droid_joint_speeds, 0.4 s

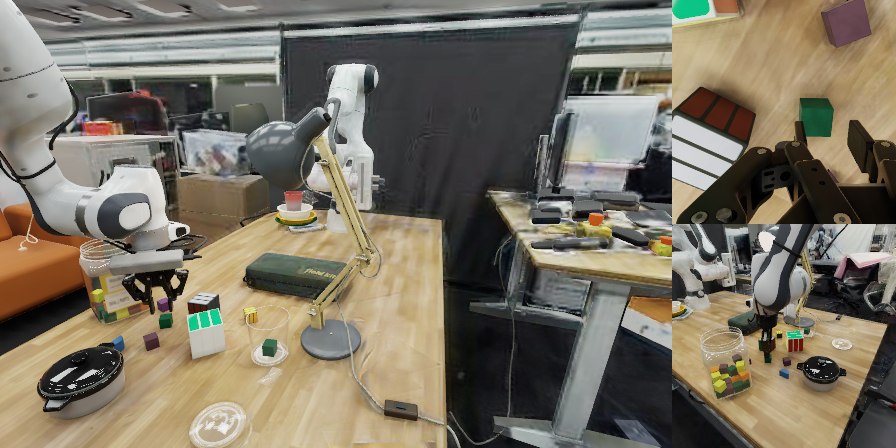R joints 26 40 -3 -115 8 158 -32, 556 232 53, 3 4 -100, -72 69 0, 37. Camera 144 -467 493, 84 46 -30, 48 -88 2

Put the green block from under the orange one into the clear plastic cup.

[-0.01, 0.07, 0.01, 0.02, 0.01, 0.06, -0.01, 0.58]
